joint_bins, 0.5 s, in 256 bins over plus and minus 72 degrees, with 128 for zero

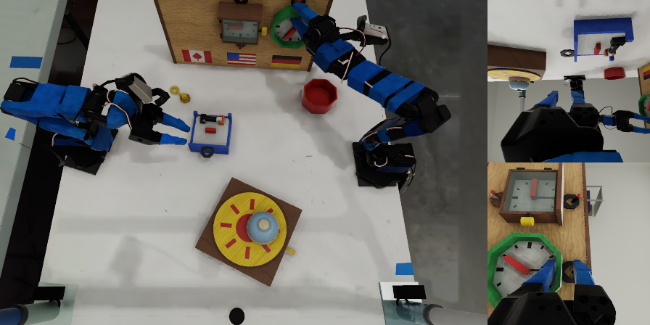R joints 54 -23 42 -20 3, 225 -116 203, 76 65 0, -1 0 100, 20. L joints -10 -60 65 25 92, -4 91 120, -5 -87 -49, 100 -6 1, 18. Camera -258 -45 623, 37 2 -93, 7 -100 0

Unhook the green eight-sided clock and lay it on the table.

127 127 123 134 128 0 128 128 128 128 128 41
